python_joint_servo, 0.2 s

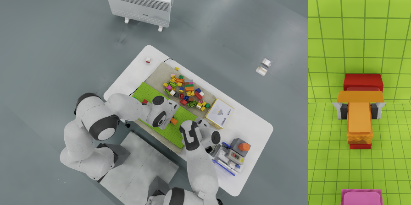R joints 1 20 13 -133 42 151 -72, 499 -96 113, -1 41 -91, 100 4 1, 31. L joints 19 30 -39 -135 -18 166 -45, 492 38 88, 3 -40 -91, 100 6 0, 31. Camera 257 8 1267, 21 16 -96, 61 -79 0
right.servo_j([0.020, 0.340, 0.221, -2.326, 0.740, 2.632, -1.256])
right.gripper.move(0.031)
left.servo_j([0.340, 0.520, -0.683, -2.354, -0.317, 2.895, -0.790])
left.gripper.move(0.031)

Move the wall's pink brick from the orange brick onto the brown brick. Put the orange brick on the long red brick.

right.servo_j([0.020, 0.357, 0.216, -2.310, 0.717, 2.619, -1.253])
right.gripper.move(0.000)
left.servo_j([0.342, 0.536, -0.679, -2.341, -0.310, 2.895, -0.778])
left.gripper.move(0.000)
